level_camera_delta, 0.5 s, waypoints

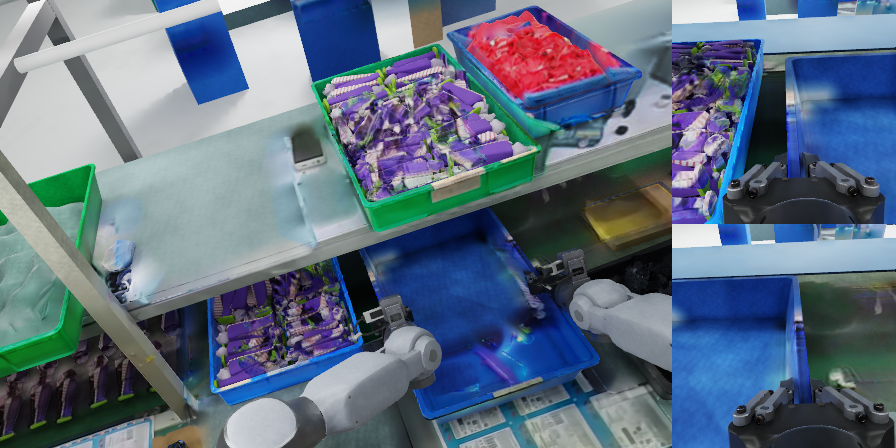R 236 995 832, -20 54 82, 97 0 23, 17. L -103 995 786, -19 55 82, 97 0 23, 17. Camera 1096, -15 66 73, 98 22 0

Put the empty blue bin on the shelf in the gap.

R510440410501500500483 L510440410500500499483
